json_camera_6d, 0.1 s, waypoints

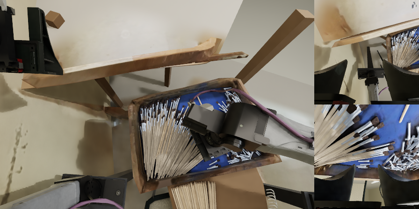R 182 157 500, 5 36 93, 93 -36 9, 55. L -249 -78 311, 7 -14 99, 100 6 -6, 87. Camera 577, -3 -34 -94
{"right": {"position": [0.182, 0.157, 0.500], "rotation": [-0.363, -0.863, 0.351, 0.930, -0.357, 0.085], "gripper": 0.055}, "left": {"position": [-0.249, -0.078, 0.311], "rotation": [0.051, -0.988, -0.148, 0.997, 0.060, -0.057], "gripper": 0.087}}

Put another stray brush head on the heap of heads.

{"right": {"position": [0.184, 0.165, 0.504], "rotation": [-0.359, -0.866, 0.347, 0.932, -0.350, 0.091], "gripper": 0.056}, "left": {"position": [-0.249, -0.078, 0.311], "rotation": [0.051, -0.988, -0.149, 0.997, 0.060, -0.057], "gripper": 0.087}}
